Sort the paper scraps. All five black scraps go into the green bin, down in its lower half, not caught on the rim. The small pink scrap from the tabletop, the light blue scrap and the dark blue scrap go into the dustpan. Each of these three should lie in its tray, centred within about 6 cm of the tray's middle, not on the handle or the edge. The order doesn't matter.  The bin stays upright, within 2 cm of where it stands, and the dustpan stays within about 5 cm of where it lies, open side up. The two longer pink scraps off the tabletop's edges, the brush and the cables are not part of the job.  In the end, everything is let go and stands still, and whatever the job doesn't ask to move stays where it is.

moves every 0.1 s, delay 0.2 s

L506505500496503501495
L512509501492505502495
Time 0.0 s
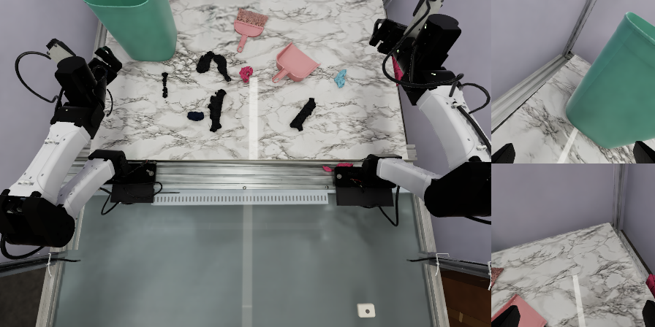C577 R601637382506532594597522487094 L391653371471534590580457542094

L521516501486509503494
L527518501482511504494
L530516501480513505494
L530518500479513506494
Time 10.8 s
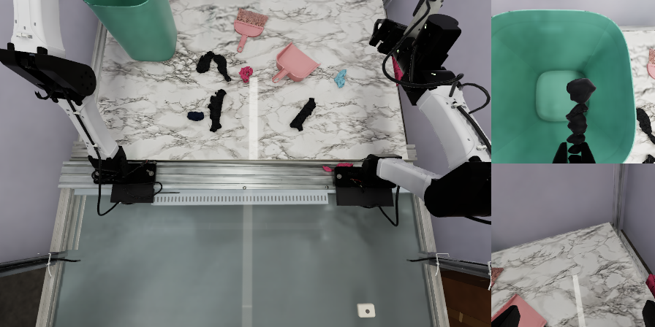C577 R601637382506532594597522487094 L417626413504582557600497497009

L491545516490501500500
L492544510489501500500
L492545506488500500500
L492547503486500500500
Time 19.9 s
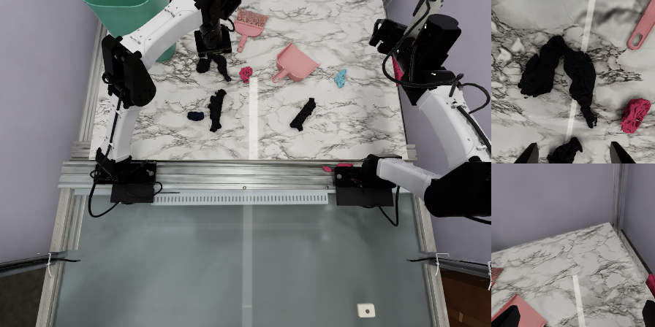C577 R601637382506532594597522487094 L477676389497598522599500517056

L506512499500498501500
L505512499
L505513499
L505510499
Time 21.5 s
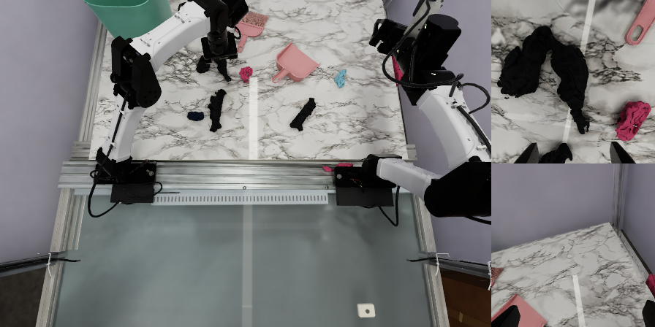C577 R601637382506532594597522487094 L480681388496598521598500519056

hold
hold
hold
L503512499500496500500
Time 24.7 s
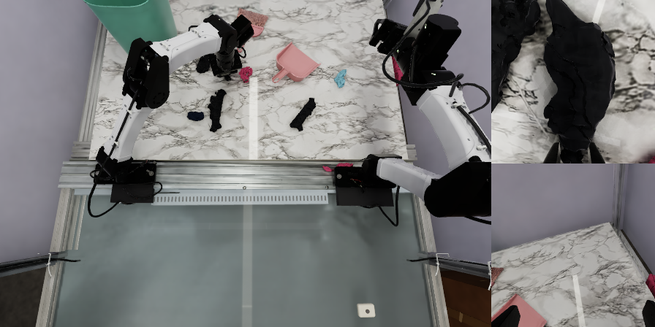C577 R601637382506532594597522487094 L482701388492598520595501531019

L502499499500501500494
L502499500500501499494
L502499500500500499495
L502499500500500499507
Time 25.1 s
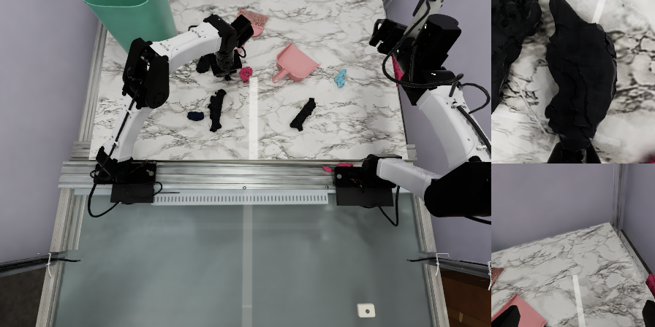C577 R601637382506532594597522487094 L482701388492598520595501531016

L501487499
L501474498
L502453497
L500437494
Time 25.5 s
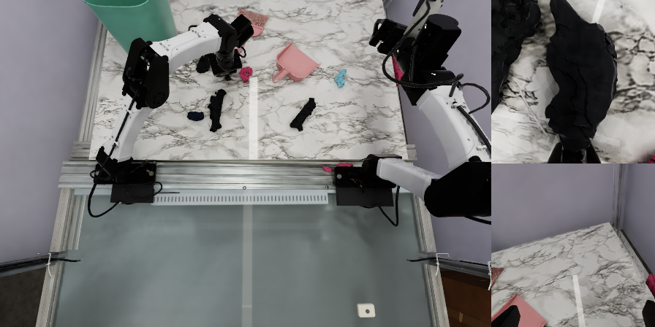C577 R601637382506532594597522487094 L483699389493598521595500531016

L497449492
L494471489497500502500
L490498485494500505500
L491504486495500505500
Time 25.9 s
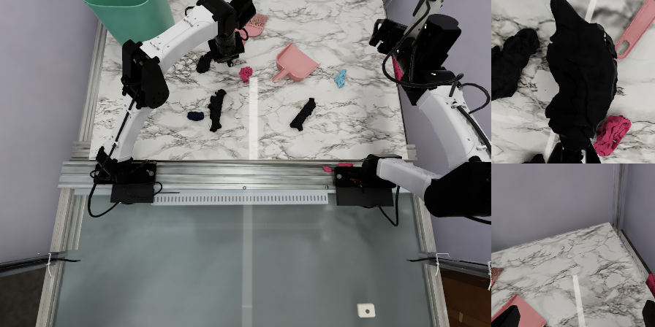C577 R601637382506532594597522487094 L485682391497597525595495530016

L495503490496500503500
L497503492497500502500
L498503493
L499502495
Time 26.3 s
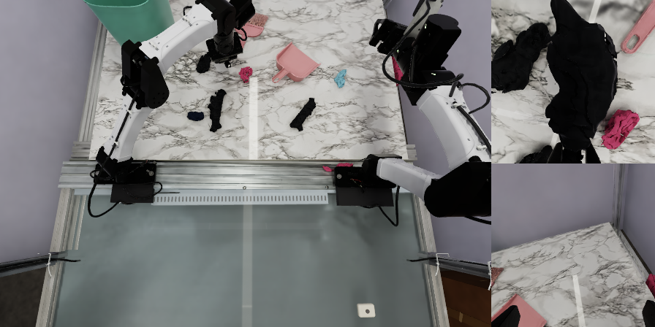C577 R601637382506532594597522487094 L483682389494597522595499530016

L500502496
L501500498
hold
L501498500
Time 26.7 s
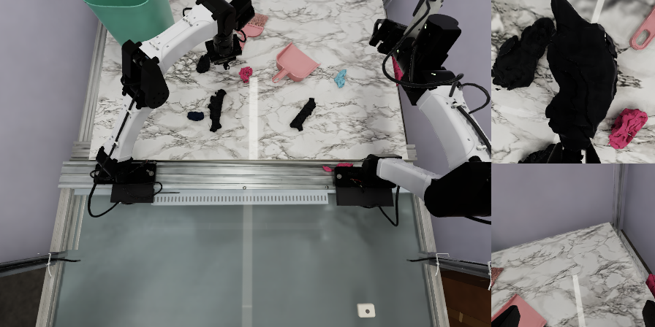C577 R601637382506532594597522487094 L482684388492598520595501531016

L501498500
L501498500
L501498501
L501498501
L501498501
L501498501
L501498501
L493484505503502500500
L486471509506503500500
L475451513509506500500
L465433518513507500500
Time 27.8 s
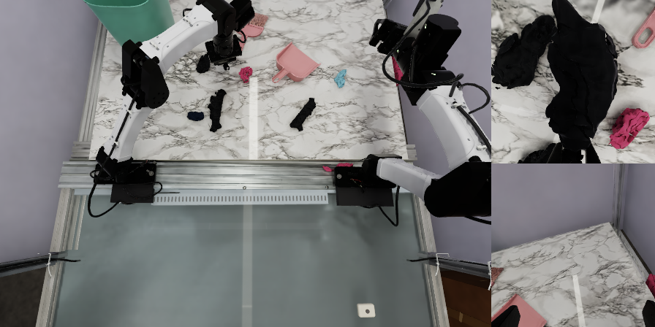C577 R601637382506532594597522487094 L482684387492598520595501531016

L456422524516508500500
L462442519512506502500
L462449517511507504500
L461453515510508505500
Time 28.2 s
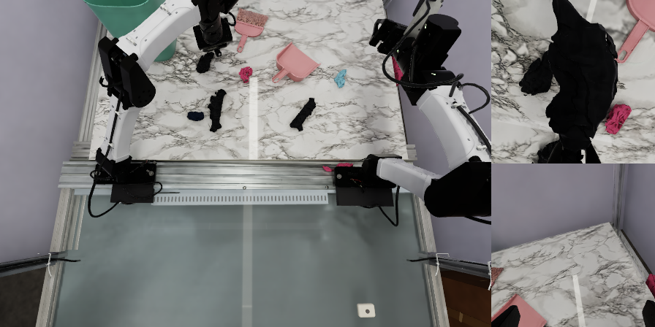C577 R601637382506532594597522487094 L476666391498595530596494526016

L456445518512509505500
L449430521516509503500
L460439517515507502500
L461439516516508502500
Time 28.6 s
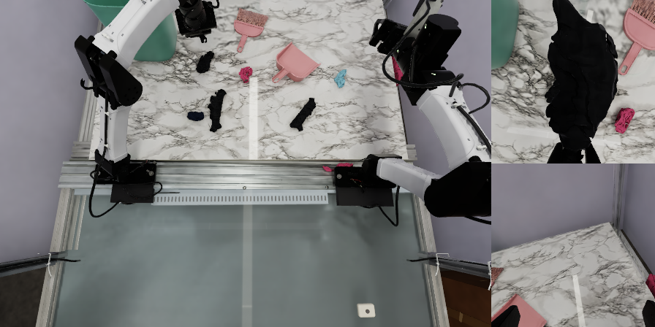C577 R601637382506532594597522487094 L464652396499593537598494520016

L458444517514509503500
L450444521515509504500
L445448523514508503500
L449455519512508503500
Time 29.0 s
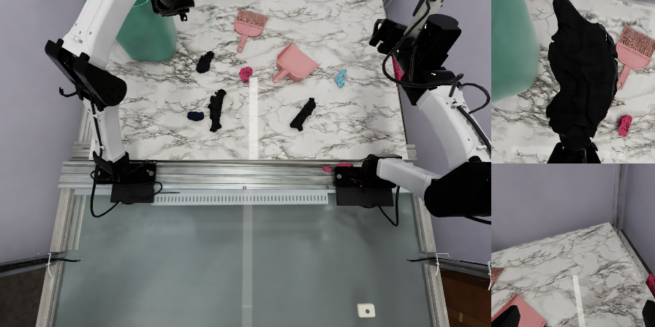C577 R601637382506532594597522487094 L454638400501588548599491514016

L458461517511509502500
L473471513508509502500
L472483515506508502500
L469489518505508502500
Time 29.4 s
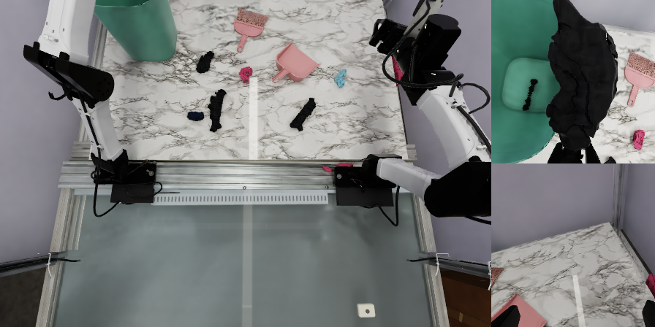C577 R601637382506532594597522487094 L437626406501583556599492510016

L462497523503508503500
L469497522504506502500
L474508523501507502500
L480521523498507503500
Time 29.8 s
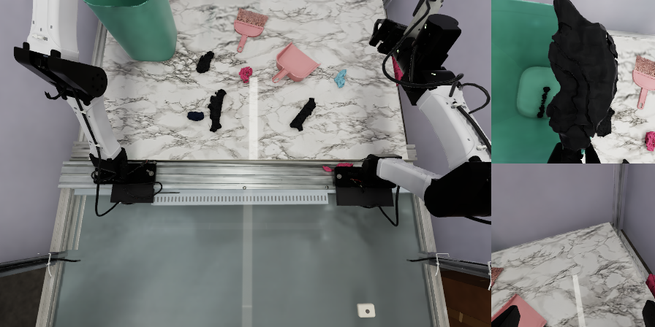C577 R601637382506532594597522487094 L425624410501582558600493507016

L477531527495507503500
L479529525496506503500
L481534523494505502500
L485536518493505502500
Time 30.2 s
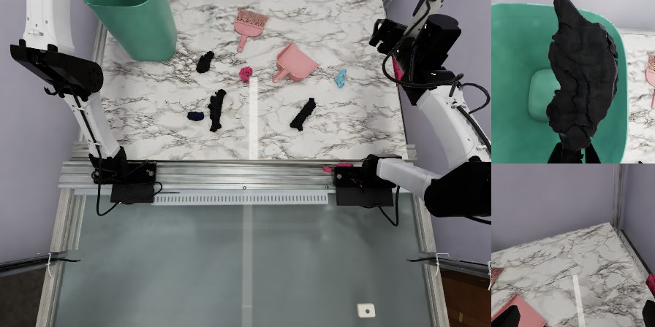C577 R601637382506532594597522487094 L419630414501585553600496504016

L485541517491505502500
L487537515492504502500
L488543514490504502500
L490543512490503501500
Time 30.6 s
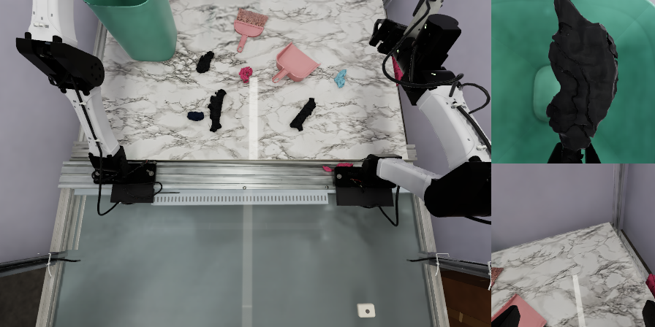C577 R601637382506532594597522487094 L415638416501588547600498502015

L491544511490503501500
L492548509489502501500
L492551507488502501500
L493552504487502501500
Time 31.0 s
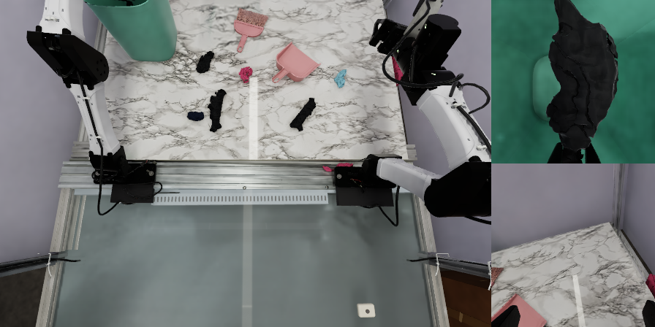C577 R601637382506532594597522487094 L413653419500594535600500501015

L494555499485502501500
L494557495484502500500
L495554493485502500500
L495542493488502500500
